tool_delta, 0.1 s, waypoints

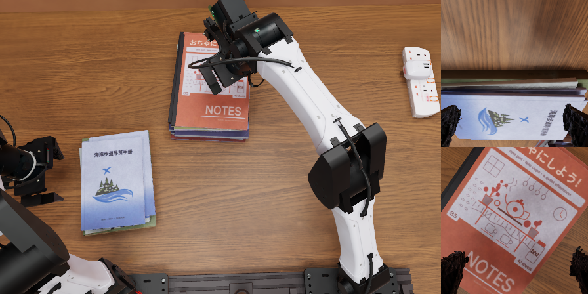R 18 732 430, -20 93 32, 84 -1 55, 89. L -357 795 199, 24 97 3, -13 0 99, 89. Camera 897, 0 95 32, 100 0 0

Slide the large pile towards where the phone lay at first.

R494525490513511481501 L500500500501499500501
